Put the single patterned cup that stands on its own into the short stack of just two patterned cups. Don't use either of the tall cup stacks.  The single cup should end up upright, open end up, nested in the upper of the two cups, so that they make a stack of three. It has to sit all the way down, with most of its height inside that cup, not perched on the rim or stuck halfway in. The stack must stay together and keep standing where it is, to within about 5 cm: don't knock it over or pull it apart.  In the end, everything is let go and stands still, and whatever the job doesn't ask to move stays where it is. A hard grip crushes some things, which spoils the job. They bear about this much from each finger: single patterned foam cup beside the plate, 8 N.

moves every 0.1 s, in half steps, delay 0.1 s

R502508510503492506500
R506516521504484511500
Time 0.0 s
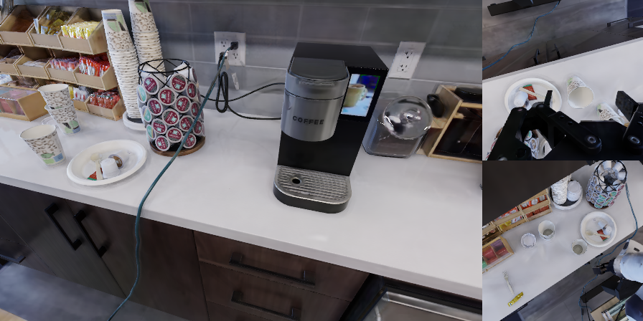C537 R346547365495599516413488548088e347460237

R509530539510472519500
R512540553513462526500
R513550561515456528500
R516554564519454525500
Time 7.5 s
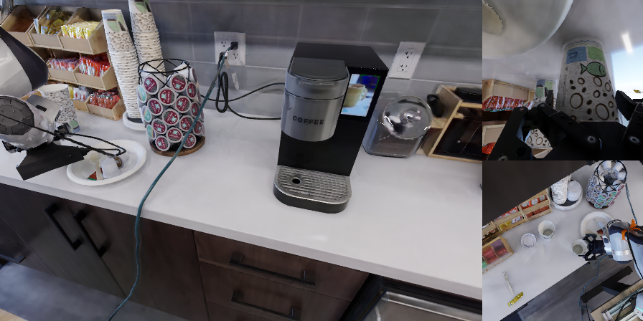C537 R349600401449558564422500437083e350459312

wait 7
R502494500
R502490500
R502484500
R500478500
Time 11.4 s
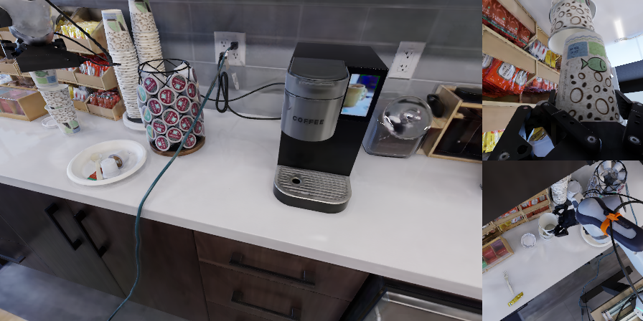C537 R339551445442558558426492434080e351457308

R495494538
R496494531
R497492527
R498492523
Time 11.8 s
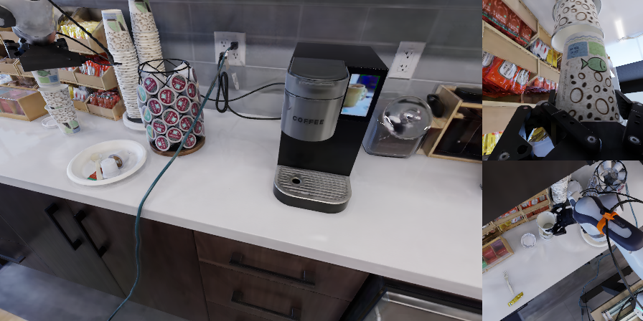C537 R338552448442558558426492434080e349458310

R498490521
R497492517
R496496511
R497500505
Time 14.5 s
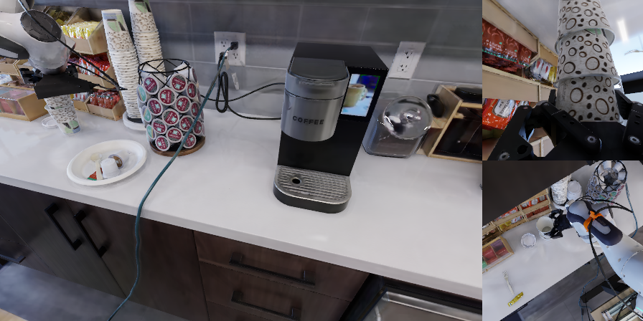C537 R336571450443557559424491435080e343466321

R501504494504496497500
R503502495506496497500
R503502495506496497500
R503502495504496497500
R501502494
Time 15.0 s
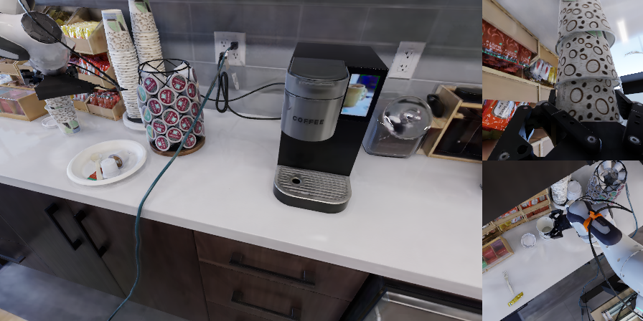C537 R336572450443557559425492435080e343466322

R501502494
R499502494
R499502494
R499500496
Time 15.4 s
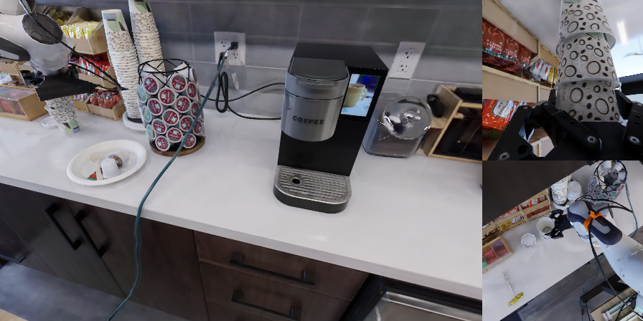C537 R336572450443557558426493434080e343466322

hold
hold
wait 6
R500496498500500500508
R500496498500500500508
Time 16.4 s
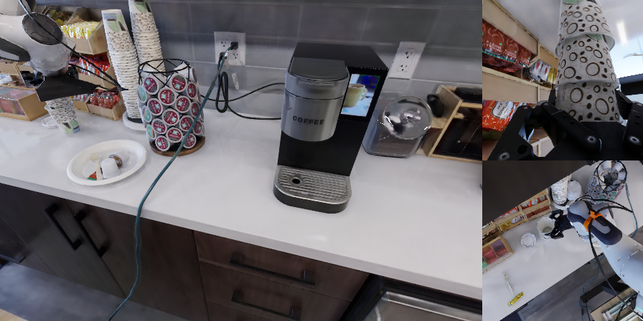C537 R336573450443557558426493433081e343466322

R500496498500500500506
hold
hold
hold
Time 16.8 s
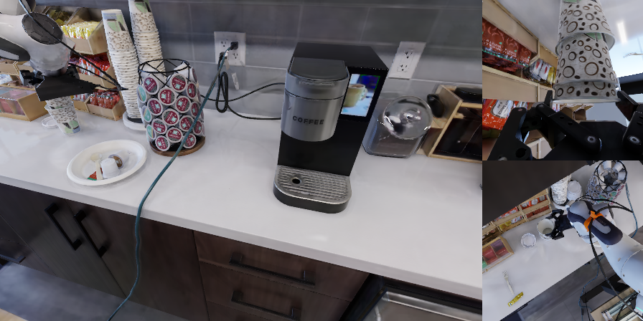C537 R336572450442557559426493433088e343466322

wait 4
R503512495
R506524491
R512534486
R513540485
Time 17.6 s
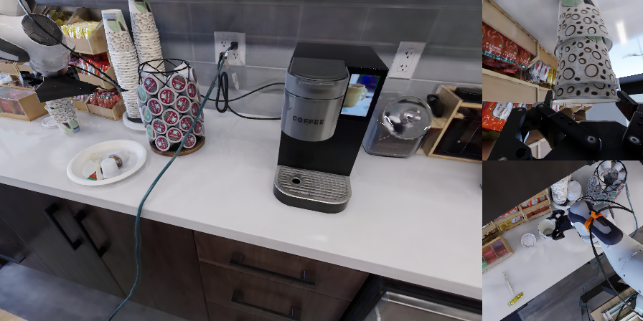C537 R337573448442558558426493434088e343466321

R518536486
R520534488
R532522484
R539514478
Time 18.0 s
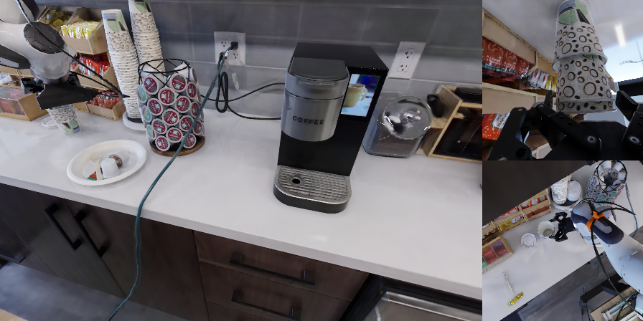C537 R338578445443558557426493433088e344466321

R551496468
R557478459
R557448455
R551422456
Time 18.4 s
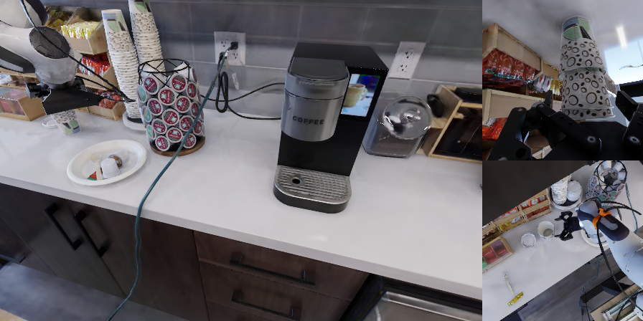C537 R345578441444559558425493434088e346464320

R538394464
R530374474
R519404482
R510440488
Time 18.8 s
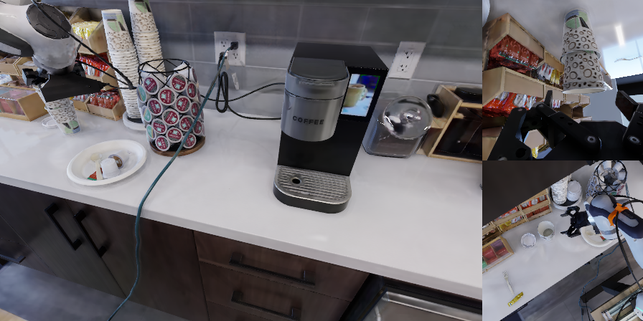C537 R351565436442557558427494432088e353458311

R504480491
R501504496494504499500
R502512500493504497500
R505510503495504497500
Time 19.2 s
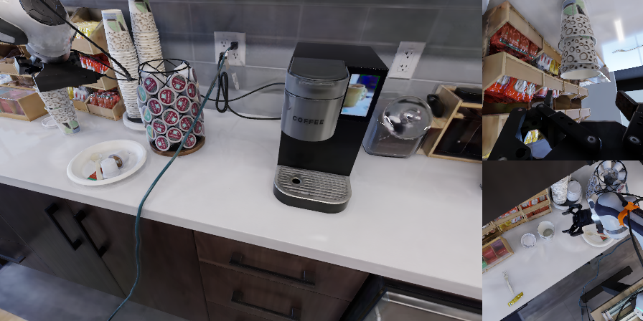C537 R351559435441555559427494432088e356456305

R505506505495504497500
R505504505
R505502505
R505500505
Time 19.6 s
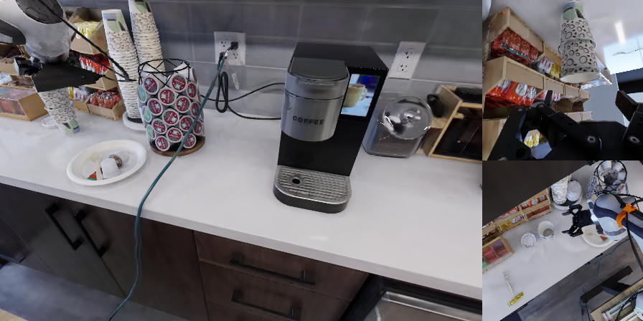C537 R351560435442557559426493434088e356456305

R503498506
R503498506
R501498506
R499500504
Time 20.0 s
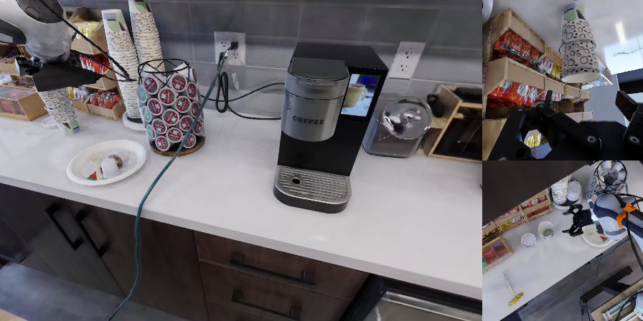C537 R352560435443557559425493434088e356456305

hold
hold
hold
hold
hold
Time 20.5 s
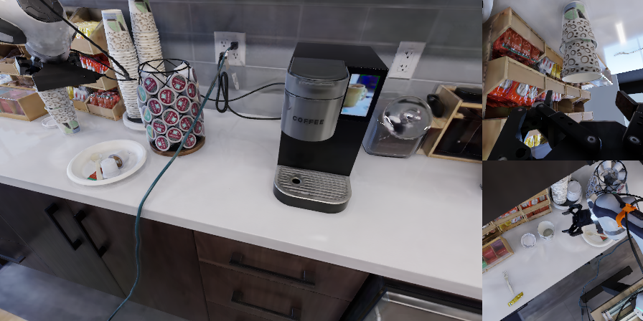C537 R352560435443557559425493434088e356456306

hold
hold
hold
hold
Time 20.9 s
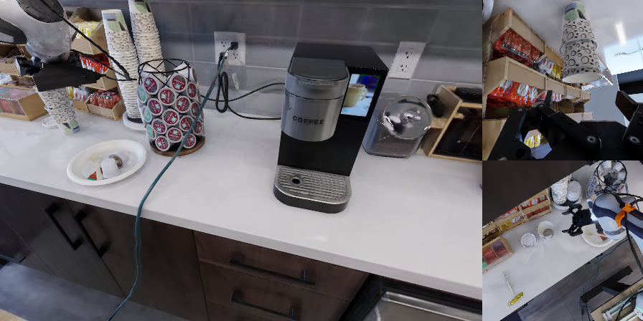C537 R352560435443558559425493434088e355456306

hold
hold
hold
hold
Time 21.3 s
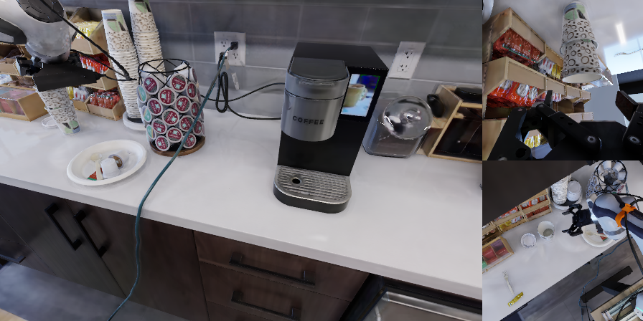C537 R352560435443558559425493434088e355456306

hold
hold
hold
hold
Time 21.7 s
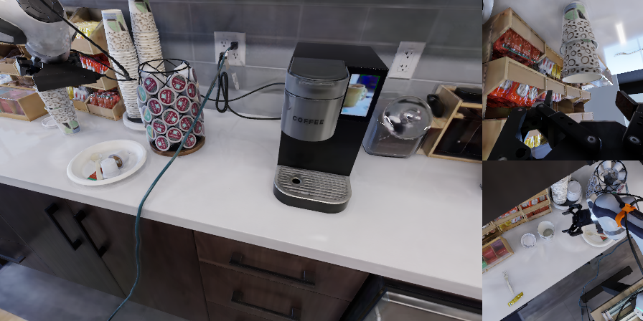C537 R352560435443558559425493434088e355456306

done
